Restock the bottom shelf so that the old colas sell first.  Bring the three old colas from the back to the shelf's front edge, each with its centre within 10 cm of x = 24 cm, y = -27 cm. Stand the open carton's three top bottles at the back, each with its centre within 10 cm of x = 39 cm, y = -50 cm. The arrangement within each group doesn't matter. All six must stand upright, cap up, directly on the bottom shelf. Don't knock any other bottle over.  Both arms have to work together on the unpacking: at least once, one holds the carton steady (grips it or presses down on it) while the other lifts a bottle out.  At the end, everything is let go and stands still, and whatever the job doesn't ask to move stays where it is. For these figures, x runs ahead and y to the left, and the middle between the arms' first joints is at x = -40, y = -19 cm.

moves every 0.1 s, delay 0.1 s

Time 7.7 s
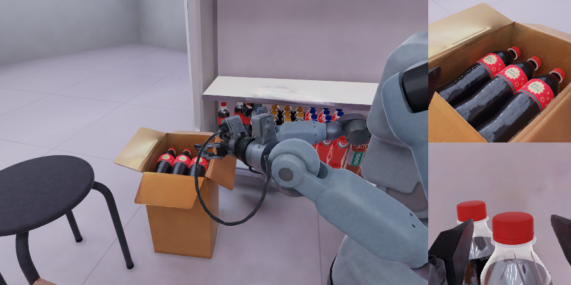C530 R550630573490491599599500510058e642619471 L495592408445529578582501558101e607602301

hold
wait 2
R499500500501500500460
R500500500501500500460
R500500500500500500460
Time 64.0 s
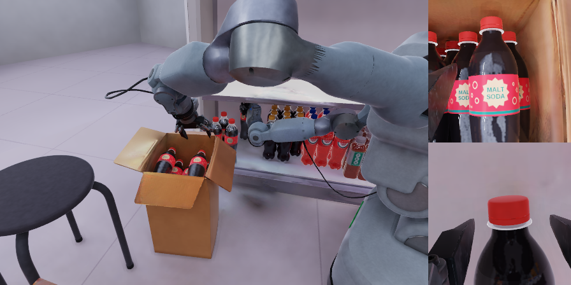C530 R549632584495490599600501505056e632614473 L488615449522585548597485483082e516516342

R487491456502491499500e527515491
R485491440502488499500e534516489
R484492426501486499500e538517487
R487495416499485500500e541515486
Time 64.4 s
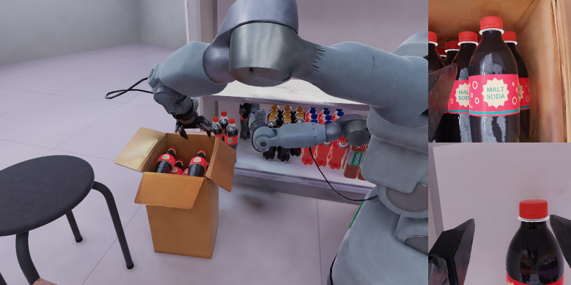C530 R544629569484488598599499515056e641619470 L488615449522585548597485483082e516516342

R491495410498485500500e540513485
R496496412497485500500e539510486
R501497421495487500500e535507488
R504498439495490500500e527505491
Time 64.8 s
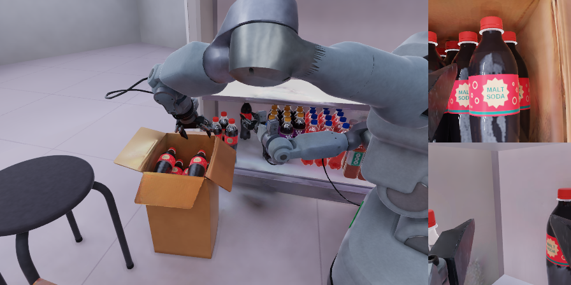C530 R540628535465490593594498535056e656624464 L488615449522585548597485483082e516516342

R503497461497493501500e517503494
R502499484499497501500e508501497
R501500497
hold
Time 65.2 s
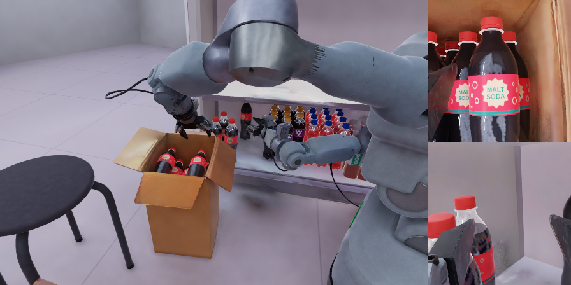C530 R541627518456494590590501544056e664625462 L488615449522585548597485483082e516516342

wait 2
R500494497 L496503492493501500495
R499489494499499499500 L493507484486502501495
R496476489499497500500 L488514477478503502493
R495466484499496500500 L486521469471503501495
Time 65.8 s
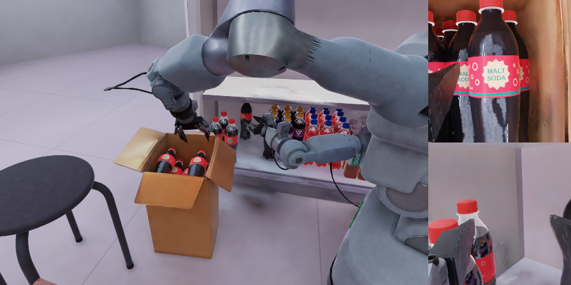C530 R541625517456495590590500544056e664625461 L487616446522589539597484483078e516514347

R494459481498495501500 L487526471473503501493e501487568
R494455479498495501500 L488530473476502501495e503496564
R496452478499496501500 L492532475481502501500
R496450476500496501500e490499504 L496533483487501501500
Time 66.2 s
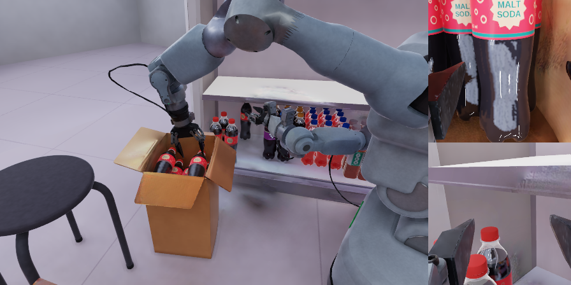C530 R539609510450497587587500550056e664625462 L482627434521598500597479485071e517509373

R497449476500496502500e488498504 L500527489493500500500
R497448476501496502500 L503521494496500500500e502505519
R499451476501497502500 L503520497e503502517
R501453476502498502500 L504523495
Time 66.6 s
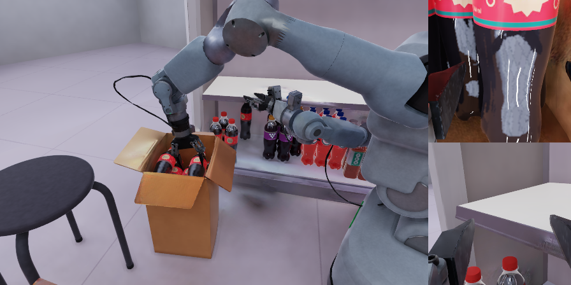C530 R537590501446496584584500554056e659625462 L482636432521597491597478487071e517513382

R501462480502498502500 L505522495
R501469483502499502500 L507520497
R502479488 L505514499e502503510
R501485490501499501500 L504510499e503500512
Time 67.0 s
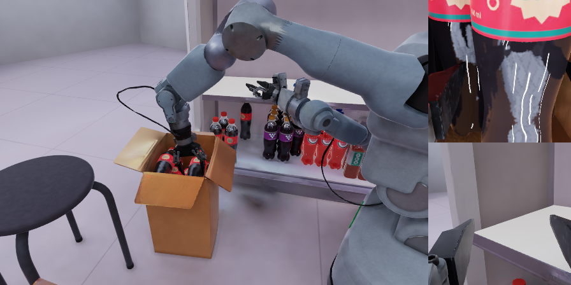C530 R538576493445492583584500555056e654625460 L484644431520597491597479487071e517515384

R501492496 L500505496
R500496498 L500502498
hold
hold
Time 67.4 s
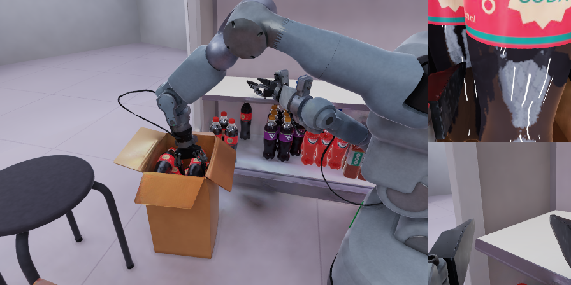C530 R538574492445491583583500555056e653625459 L484645430520597490597479487071e518515387

hold
L501501500501501499460
L501501500501501499460
L499501498500500500460
L499501498500500500460
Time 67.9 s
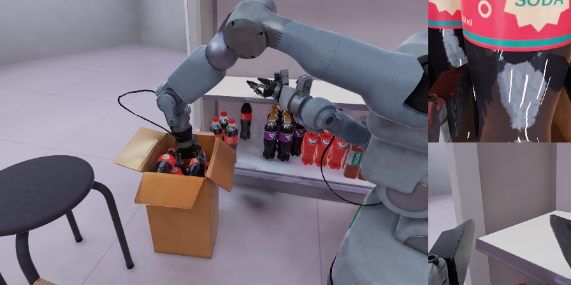C530 R538573492445491583583500556056e653625459 L484645431521597491597478486060e518515387

L499501499500500500460
L499501499500500500460
L498494499
L496487500
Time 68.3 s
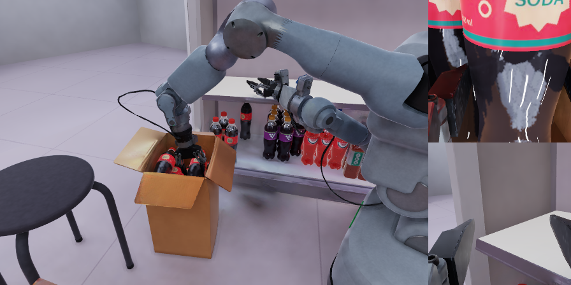C530 R538573492445491583583500556056e653625459 L484645430521597491596478486059e518515387

L494472502
L492461504e510474502
L491452505504499503490e512465494
L492448505506499504490
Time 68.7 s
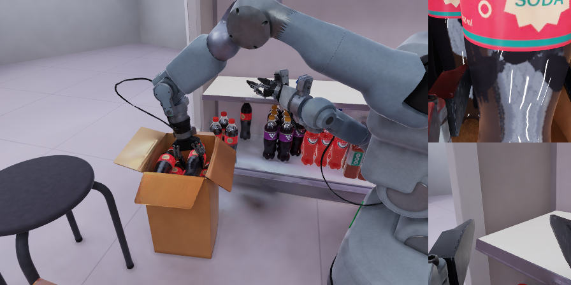C530 R538573492445491583583500556056e653625459 L483635431521597491596478486059e520509386

L496449506511498504490
L500453508515498505490
L502465507515498504490
L504475508513499503490e510479469
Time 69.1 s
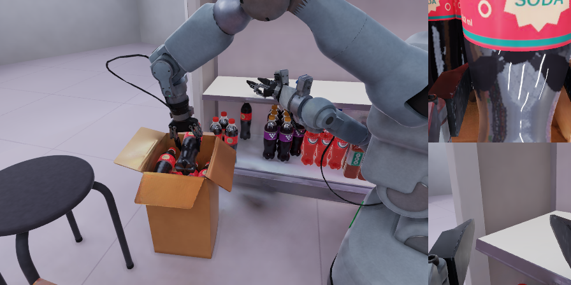C530 R538573492445491583583500556056e653625459 L481617433515599507598486486059e524496374

L513482517513500500490e508486479
L520483523513501499490
L529482536518503497490
L536479545523504496490
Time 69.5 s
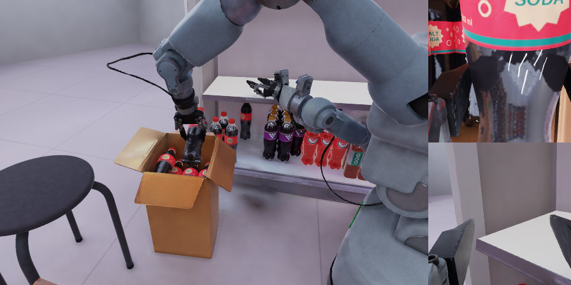C530 R538573492445491583583500556056e653625459 L485611438514596523598489485059e526491364

L539481549525504496490
L539484548525504496490
L540488549525504495490e488528473
L540493548525503495490e485534479
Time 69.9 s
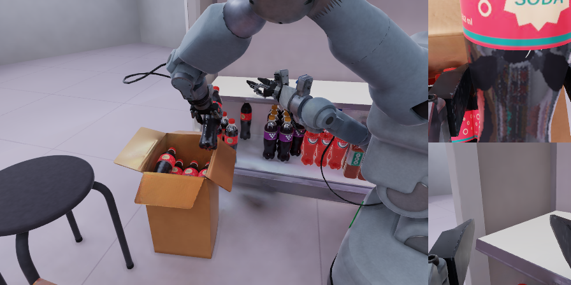C530 R538573492445491583583500556056e653625459 L500604459522580556597491476059e523496352

L539496548526504495490
L540497549526504494490
L537501548525504494490
L536504547525504494490
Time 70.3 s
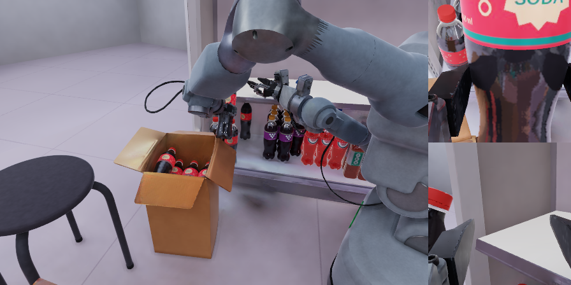C530 R538573492445491583583500556056e653625459 L515603478530554579595494468059e517511350

L533507546524503494490e484550528
L530509544523503494490e486557531
L524508538520503494490
L518507533516502495490
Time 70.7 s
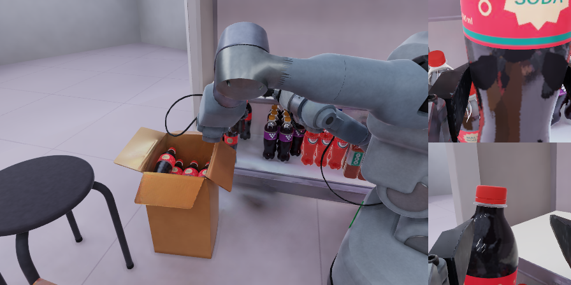C530 R538573492445491583583500556056e653625459 L528606494537526589593498463059e512527359

L509504524512501497490
L506501517509500498490e500533506
L501497509505500499490e500522497
L498495504
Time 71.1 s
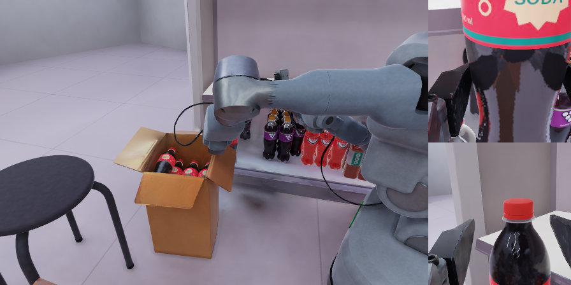C530 R538573492445491583583500556056e653625459 L534610503540509591591499460059e511543368

L497493502
L498494502
L499494502
L499494502
L499494502
L499494502
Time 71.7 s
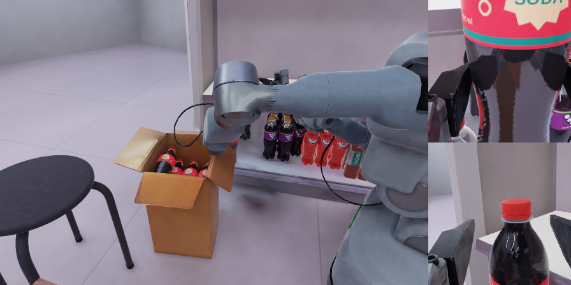C530 R538573492445491583583500556056e653625459 L534610504540508591592499460059e511545368

L499495501
L500497500
L500498500
L500498500
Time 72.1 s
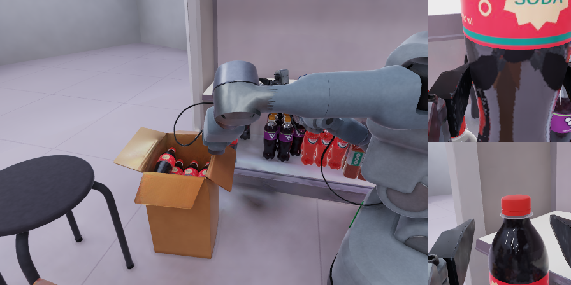C530 R538573492445491583583500556056e653625460 L534609504540507591592499460059e511545368

R495499509
R490498518
R487497527
R485497530
R488498525 Le500507493
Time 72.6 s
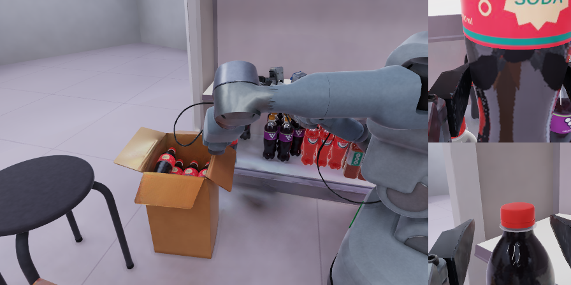C530 R535572497444492583583500556056e651624462 L534609504540507591592499460059e511545367

R492499519e494493519 Le500508492
R496500510500500500460e496495515
R499498504501501501460 L501502500
R499501500500500500460 L501502500
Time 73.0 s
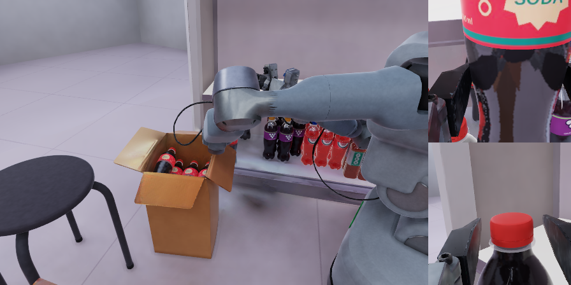C530 R531572505445491583583500555046e649622468 L534608504540506591592500460059e511546366

R499501500500500500472 L501502500
R499501500500500500472 L500502500
R499501500500500500473
L500501500500500500527
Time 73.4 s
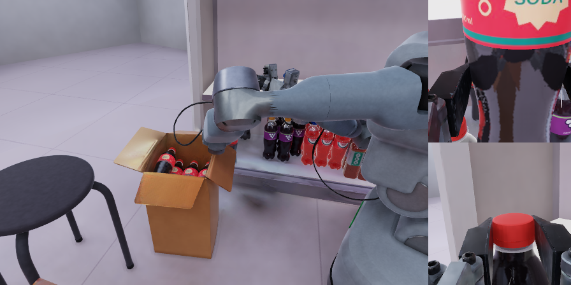C530 R531572505445491583583500555028e648622468 L534608504540507591592500460059e511547366

L500501500500500500527
L500501500500500500524
R501497500 L501505498499500500509
R501497500 L501505498
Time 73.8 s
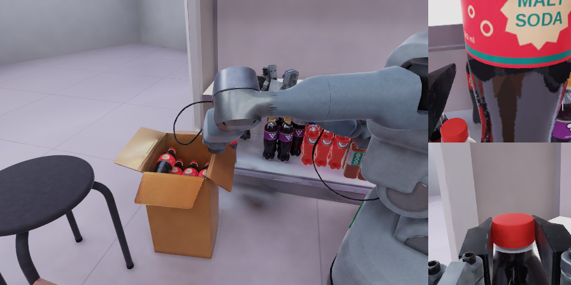C530 R531573504445492583583500555028e648622468 L533607505540506592592500460085e511547366

R501497500 L501505498
R501497500 L501505498
R501497500 L501505498
L496502488
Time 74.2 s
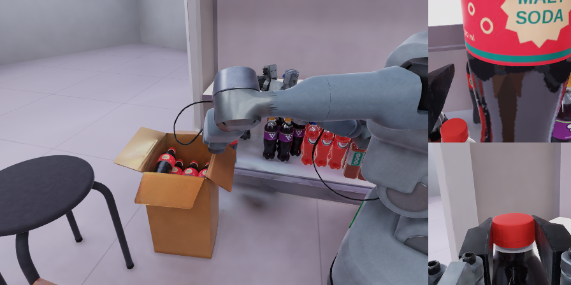C530 R531572504445491583583500555028e648622468 L534607505540505592592500460086e511546365

L492500478
R503508502 L486495466
R506516503500501500490e510500506 L485491461
R510531505500503499490e517502504 L470501475490500500500
